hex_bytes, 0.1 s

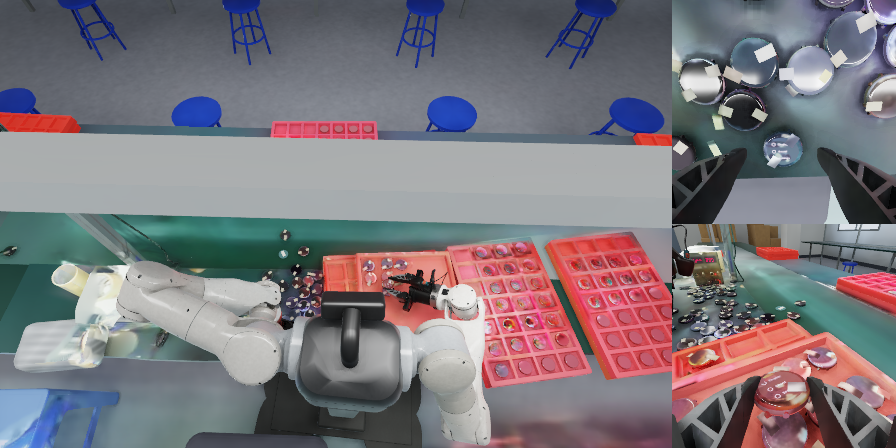R 179 1151 444, -83 40 39, 43 0 91, 40. L -210 1229 291, -1 99 -14, 100 0 -4, 62. Camera 1283, 0 86 51, 100 0 0

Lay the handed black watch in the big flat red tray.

77485D7227EB8197F7B6A7FD8038068008008003D5
